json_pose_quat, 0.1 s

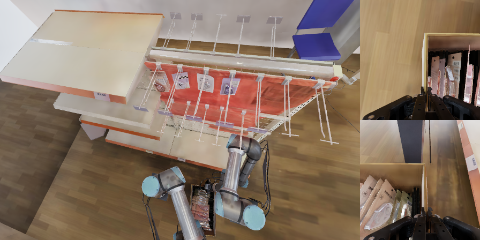R 92 -28 116, -7 55 -83, 99 14 2, 6. L -298 -76 108, 2 4 -100, 99 17 2, 6. Camera 71 1 1763, 36 21 -91, 25 -96 -12
{"right": {"position": [0.092, -0.028, 0.116], "rotation": [0.213, -0.625, -0.725, -0.194], "gripper": 0.006}, "left": {"position": [-0.298, -0.076, 0.108], "rotation": [0.008, -0.644, -0.764, -0.021], "gripper": 0.006}}

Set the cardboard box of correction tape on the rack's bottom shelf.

{"right": {"position": [0.091, -0.030, 0.118], "rotation": [0.213, -0.626, -0.724, -0.195], "gripper": 0.000}, "left": {"rotation": [0.008, -0.643, -0.765, -0.021], "gripper": 0.000}}
